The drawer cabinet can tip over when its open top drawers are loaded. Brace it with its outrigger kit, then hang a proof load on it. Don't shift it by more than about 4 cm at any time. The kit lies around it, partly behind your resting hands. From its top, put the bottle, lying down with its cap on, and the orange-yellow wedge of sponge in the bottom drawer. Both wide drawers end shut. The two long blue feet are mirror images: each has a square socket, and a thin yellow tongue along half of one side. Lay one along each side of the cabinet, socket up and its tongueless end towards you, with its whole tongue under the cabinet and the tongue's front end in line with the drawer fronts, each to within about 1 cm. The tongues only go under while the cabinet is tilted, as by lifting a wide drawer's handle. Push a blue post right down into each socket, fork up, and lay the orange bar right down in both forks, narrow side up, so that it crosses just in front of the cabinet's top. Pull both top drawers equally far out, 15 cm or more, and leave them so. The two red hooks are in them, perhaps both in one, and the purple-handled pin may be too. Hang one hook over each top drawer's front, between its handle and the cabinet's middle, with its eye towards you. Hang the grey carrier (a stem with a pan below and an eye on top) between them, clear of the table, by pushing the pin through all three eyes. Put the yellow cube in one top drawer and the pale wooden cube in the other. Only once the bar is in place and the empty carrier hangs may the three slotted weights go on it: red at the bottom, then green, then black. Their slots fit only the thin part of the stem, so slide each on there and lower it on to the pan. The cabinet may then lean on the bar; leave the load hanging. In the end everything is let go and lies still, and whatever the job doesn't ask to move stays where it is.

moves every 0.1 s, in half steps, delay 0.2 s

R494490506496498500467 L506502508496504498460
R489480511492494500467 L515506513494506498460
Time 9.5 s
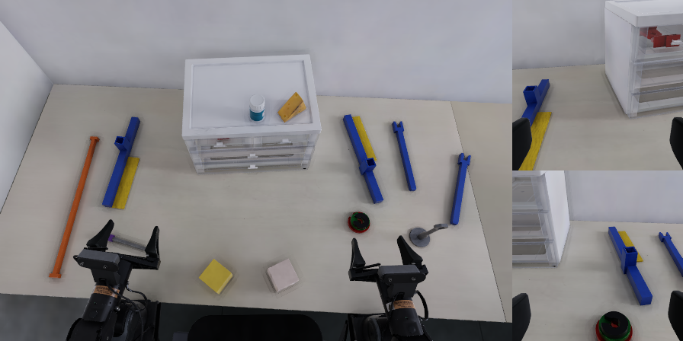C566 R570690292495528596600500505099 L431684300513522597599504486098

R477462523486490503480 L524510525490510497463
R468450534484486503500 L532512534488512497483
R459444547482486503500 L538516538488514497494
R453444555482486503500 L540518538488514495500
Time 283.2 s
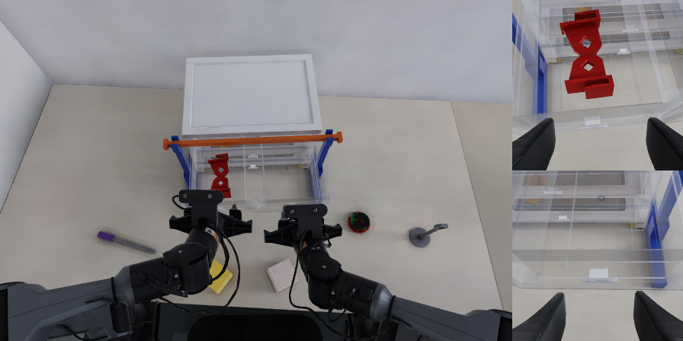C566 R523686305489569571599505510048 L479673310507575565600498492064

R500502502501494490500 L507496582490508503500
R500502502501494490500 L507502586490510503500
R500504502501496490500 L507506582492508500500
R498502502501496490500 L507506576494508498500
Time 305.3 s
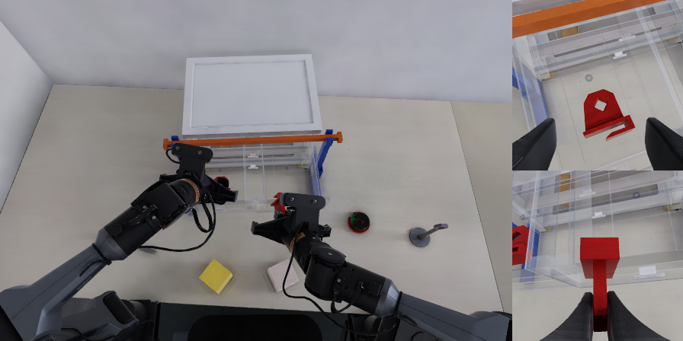C566 R514678304476573563596529504008 L475673322520583552596495472062

R486500507
R486502503500496502493
R486506499500496498493
R488510499
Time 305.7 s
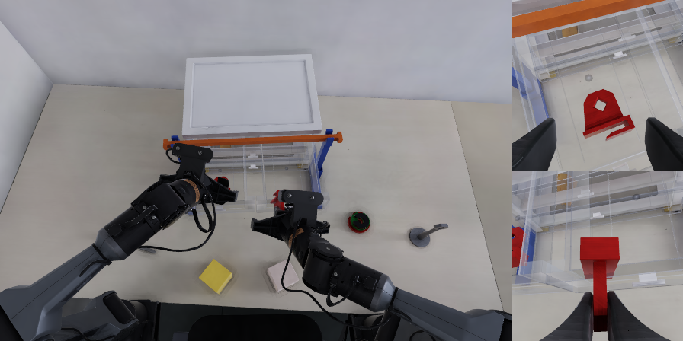C566 R513680306476574563596527504008 L475673322520583552596495472062

R488508499500498498493
R490508499500498498493
R490512497500498496493
R492514496502498494493
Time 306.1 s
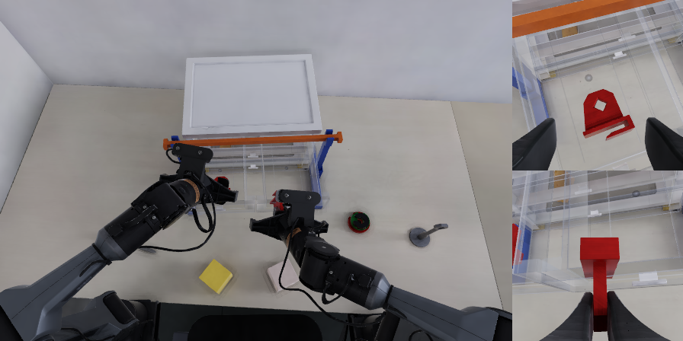C566 R513682306478575562597525504008 L475673322520583552596495472062

R492512496
R496514496500500494493
R496514496500500494493
R496516496500500492493
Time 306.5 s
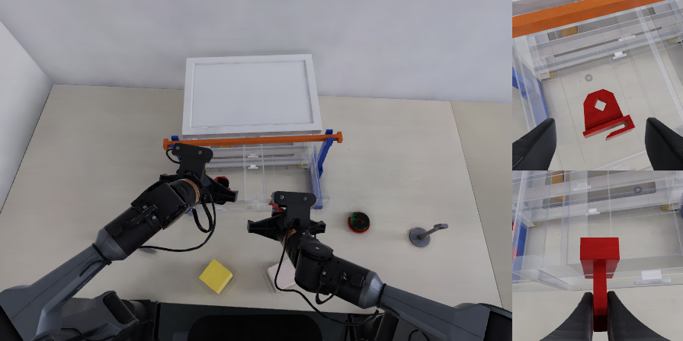C566 R512684306480575563598521505008 L475673322520583552596495472062

R496514496
R496512496500500496493
R496506494
R496504494
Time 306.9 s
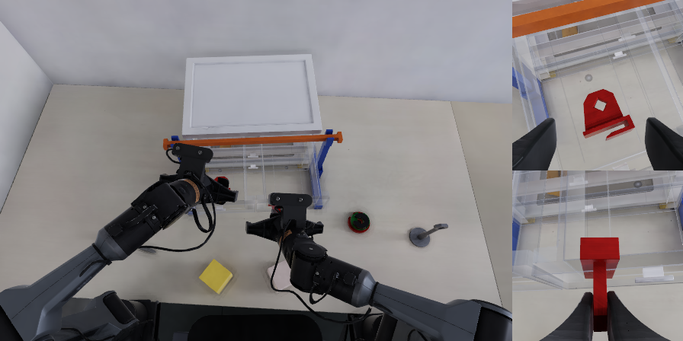C566 R512686307483576563598518505008 L475673322520583552596495472062

R496502494
R498502494
R498502494
R496502494
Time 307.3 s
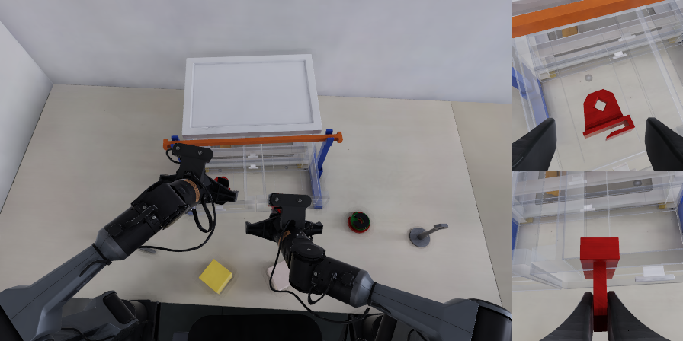C566 R512687307484576563598517505008 L475673322520583552596495472062

R496502494
R498502494
R498502494
R498502494
R498502494
R496502494
R498502494
R498502496
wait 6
L502506500496494502500
L502512498492488502500
L506520496486480503500
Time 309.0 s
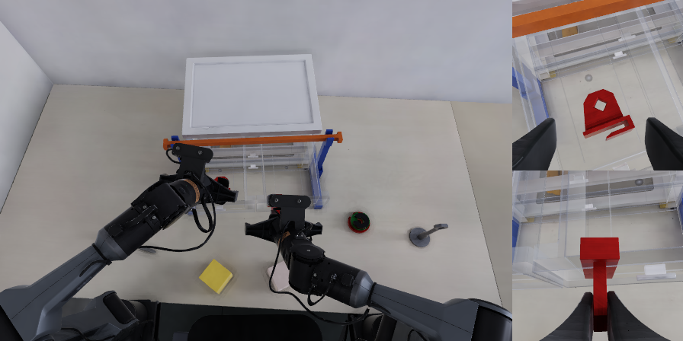C566 R512687306483576563598518505008 L475673322520583552596495471062

L508518496484472503500
R500500500500500500525 L510522495480466503500
R500500500500500500525 L510524493478464505500
R500500500500500500518 L510526495478464505500
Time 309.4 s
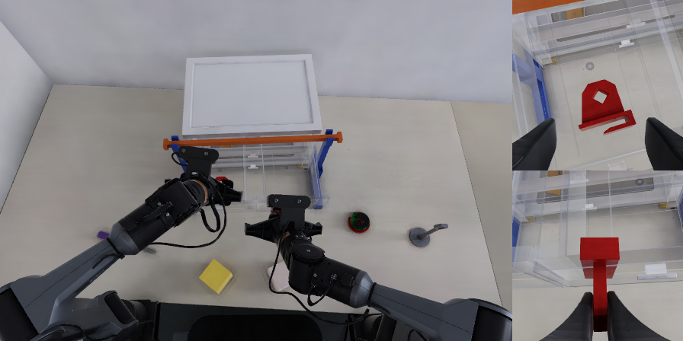C566 R512687306483576563598518505014 L477678321511588546598497483062

L510526495480466505500
R505480486 L506530502486474503500
R508460469 L504534506490480501500
R514444459506494494500 L505534510494488498500
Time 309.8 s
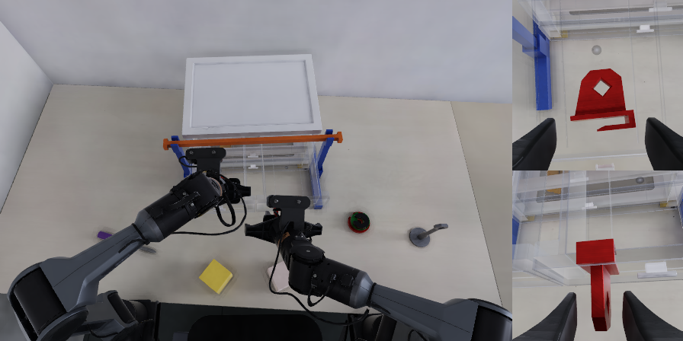C566 R512687305484576563598517505031 L478684321500593537600500500062

R514434459511486489500 L503534512498492496500
R512446471519476481500 L503526512500494496500
R511460483522472475500 L501522512500494496500
R510470493526468470500 L498514508
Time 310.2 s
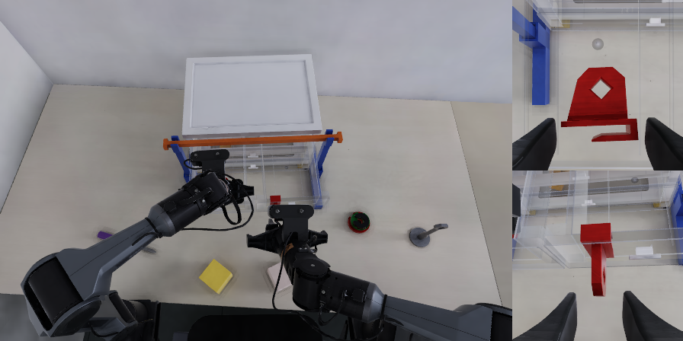C566 R514680298484575564599511511031 L479689322498594535600501503062

R512476495528468468500 L496508504
R512476497528468468500 L496506502
R512476497528468468500 L496504502
R512476497528468468500 L496504502498496498460
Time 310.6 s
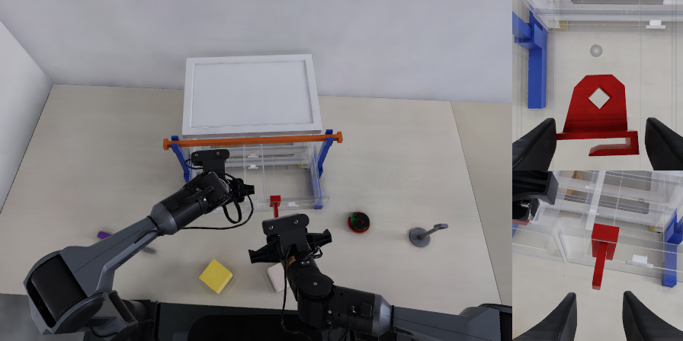C566 R515677296484569571595492529031 L479690323499594535600500503062

R512476497528466468500 L496504502498496498460
R512476497528466468500 L496504502498496498460
R510474495528468468500 L498504502498496498460
R510476495528468470500 L498504500498496498460
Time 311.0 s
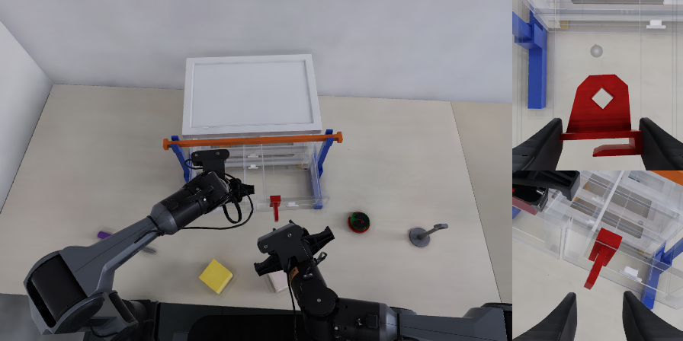C566 R516675295482562576585471543031 L479690323498594535600500503053

R510476495528468470500 L498504500
R510476495528468470500 L498480500500498498490
R510476495528468468500 L498456498502500498490
R510476495526468468500 L498440494510512495490
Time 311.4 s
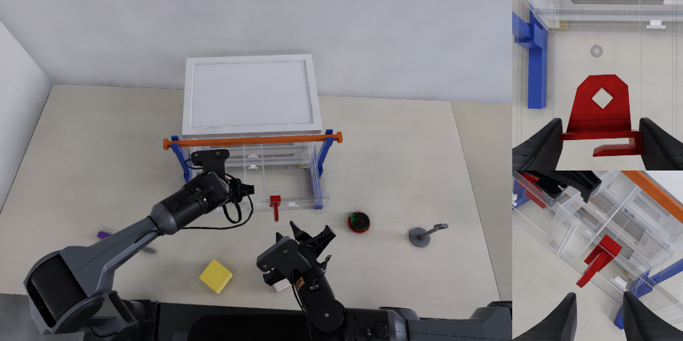C566 R517673294478555581570451552031 L479690323498594535600500503053

R510476495526468468500 L499432490517522491490
R510476495528468468500 L503432486523532489490
R510476495528468470500 L505438486527536488490
R510476495528468470500 L513446483527540486490
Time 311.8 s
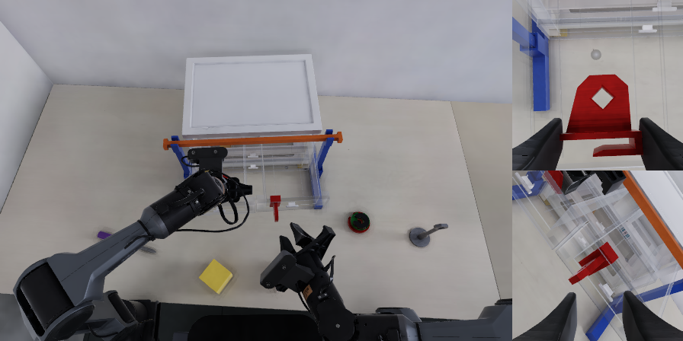C566 R518671292472549583549433556031 L478682321504592540600499494053

R510476495528468470500 L519448481525542484490
R508476494528468470500 L529454476521544483490
R506478492526468470500 L536460472517544481490
R506478492526466470500 L546468465511544479490
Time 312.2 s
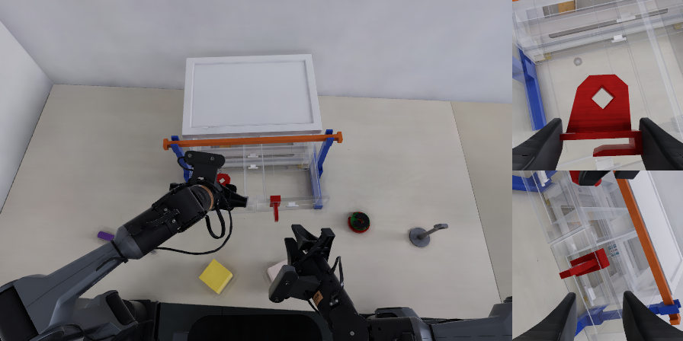C566 R520668291465543583527419552031 L480676318518585549596496471053

R506478492526466470500 L552472461509544477490
R503480490526466468500 L554472459507544478490
R501480490526466470500 L554472459507544476490
R501480490526464470500 L554472459505544476490
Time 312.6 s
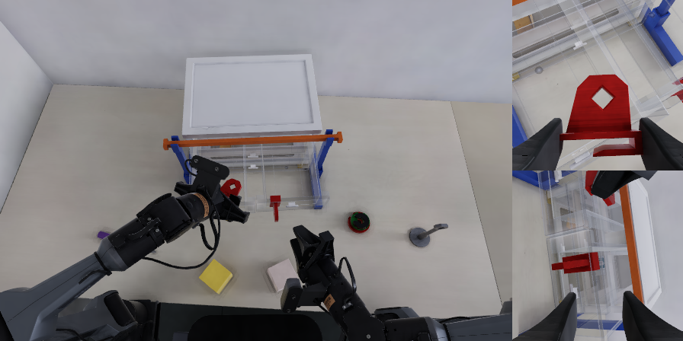C566 R521666290458539582503410544031 L486674312536582545585491448053

R501480488526464470500 L554472461505544476490
R501480488526464470500 L552470461505544476490
R503480490526466470500 L550468463507542476490
R504484492522472475500 L550468463507542476490
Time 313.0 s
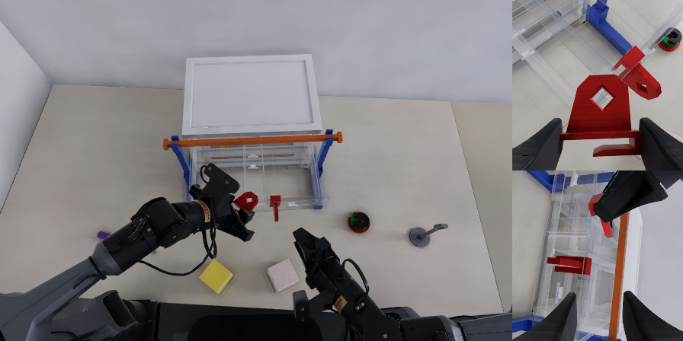C566 R521664288449536578479407530031 L495672305554578533567484427053

R504488492517476479500 L548468465505540476490
R504494494509486487500 L535472478503526480490
R504496496506492494500 L529480482501522484490
R502494498 L525484482499520486490
